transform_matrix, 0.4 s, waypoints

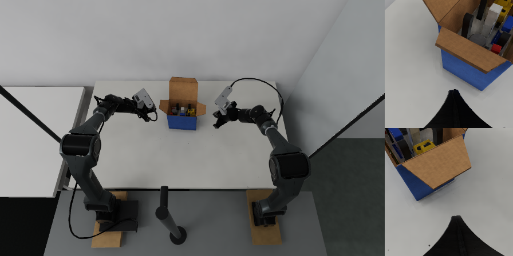R 391 -121 132, 42 50 -76, 81 -59 7, 0. L 417 168 126, 36 -60 -71, -85 -52 1, 0. Camera -160 -27 1014, 48 1 -88, 3 -100 0
right matrix: 0.410 0.807 0.424 0.391 0.641 -0.586 0.496 -0.121 0.649 0.069 -0.757 0.132; gripper: 0.000
left matrix: 0.375 -0.853 0.364 0.417 -0.603 -0.522 -0.603 0.168 0.704 0.006 -0.710 0.126; gripper: 0.000

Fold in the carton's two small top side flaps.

right matrix: 0.444 0.782 0.438 0.407 0.556 -0.623 0.550 -0.101 0.703 -0.001 -0.711 0.116
left matrix: 0.379 -0.838 0.392 0.428 -0.593 -0.546 -0.592 0.153 0.710 -0.008 -0.704 0.125
